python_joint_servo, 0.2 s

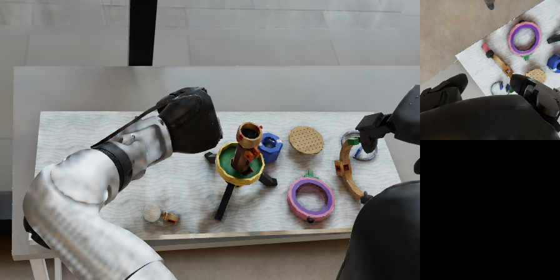R joints -50 -83 50 4 -12 -33 8, 303 -188 186, 0 -1 -100, 47 88 -1, 60, tips -24 62 126, -23 132 118, -53 60 56. L joints -75 54 -103 15 44 5 35, 401 111 123, 69 10 -71, 14 -99 0, 25, tips 2 66 127, 2 99 131, 42 40 58. Camera -135 202 780, 61 -16 -78, -8 -99 14
right.servo_j([-0.879, -1.443, 0.865, 0.076, -0.209, -0.582, 0.140])
right.gripper.move(0.060)
right.move_thumb(-0.024, 0.062, 0.126)
right.move_index(-0.023, 0.132, 0.118)
right.move_middle(-0.053, 0.060, 0.056)
left.servo_j([-1.315, 0.946, -1.799, 0.258, 0.766, 0.096, 0.610])
left.gripper.move(0.025)
left.move_thumb(0.002, 0.066, 0.127)
left.move_index(0.002, 0.099, 0.131)
left.move_middle(0.042, 0.040, 0.058)

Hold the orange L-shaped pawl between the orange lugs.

right.gripper.move(0.065)
right.move_thumb(-0.024, 0.063, 0.126)
right.move_index(-0.023, 0.131, 0.118)
left.servo_j([-1.303, 0.928, -1.798, 0.308, 0.759, 0.080, 0.641])
left.gripper.move(0.022)
left.move_thumb(0.002, 0.065, 0.127)
